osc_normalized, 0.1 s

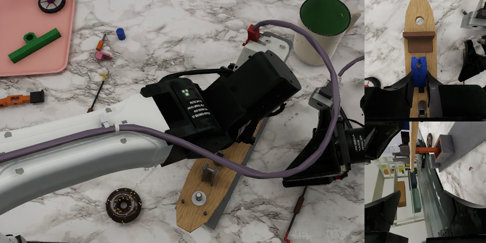R 173 -143 109, -7 98 -21, 14 -20 -97, 87. L 264 -62 149, 62 -32 -72, -45 -90 1, 19. Camera 1 -1 697, 41 6 -91, 4 -100 -5

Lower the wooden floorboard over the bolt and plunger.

[0.000, 0.000, 0.000, 0.000, 0.000, 0.000, -1.00, 0.001, -0.001, -0.006, 0.000, 0.000, 0.000, 0.89]
